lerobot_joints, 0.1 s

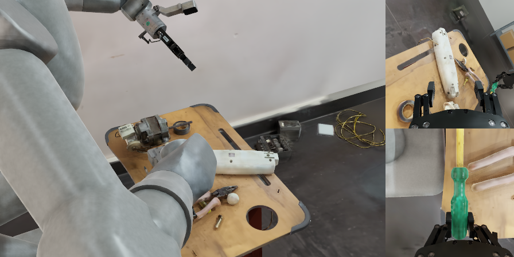R joints 36 64 -84 -113 10 38 35, 237 -193 76, 1 26 -97, 100 -3 0, 22. L joints -26 55 37 -72 -64 40 -53, 466 234 231, 32 -84 -45, -50 -55 67, 59. Camera 44 -714 795, 33 72 -62, 91 -42 0
{"right_j1.pos": 36.1, "right_j2.pos": 63.8, "right_j3.pos": -84.1, "right_j4.pos": -112.9, "right_j5.pos": 10.2, "right_j6.pos": 37.9, "right_j7.pos": 34.7, "right_grip.pos": 32, "left_j1.pos": -26.0, "left_j2.pos": 54.6, "left_j3.pos": 36.7, "left_j4.pos": -72.1, "left_j5.pos": -64.0, "left_j6.pos": 40.2, "left_j7.pos": -52.7, "left_grip.pos": 85}

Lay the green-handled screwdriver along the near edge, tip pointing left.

{"right_j1.pos": 36.6, "right_j2.pos": 64.2, "right_j3.pos": -84.8, "right_j4.pos": -113.2, "right_j5.pos": 8.8, "right_j6.pos": 38.1, "right_j7.pos": 35.6, "right_grip.pos": 0, "left_j1.pos": -26.0, "left_j2.pos": 54.6, "left_j3.pos": 36.7, "left_j4.pos": -72.1, "left_j5.pos": -64.0, "left_j6.pos": 40.2, "left_j7.pos": -52.7, "left_grip.pos": 86}
